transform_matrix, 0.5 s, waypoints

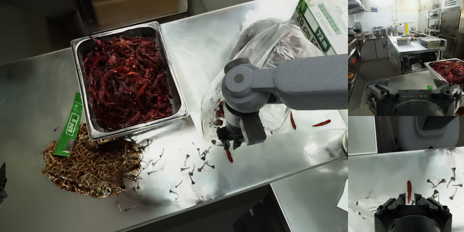R 345 -227 40, -9 1 -100, 9 100 0, 19. L 418 333 247, 92 -27 -27, -29 -96 -2, 102. Camera 96 16 928, 40 -13 -91, -31 -95 0
right matrix: -0.992 0.090 -0.088 0.345 0.089 0.996 0.009 -0.227 0.089 0.001 -0.996 0.040; gripper: 0.019
left matrix: 0.252 -0.288 0.924 0.418 -0.093 -0.957 -0.274 0.333 0.963 -0.017 -0.268 0.247; gripper: 0.102

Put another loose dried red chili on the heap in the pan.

right matrix: -0.992 0.090 -0.090 0.343 0.090 0.996 0.006 -0.226 0.090 -0.002 -0.996 0.012; gripper: 0.020
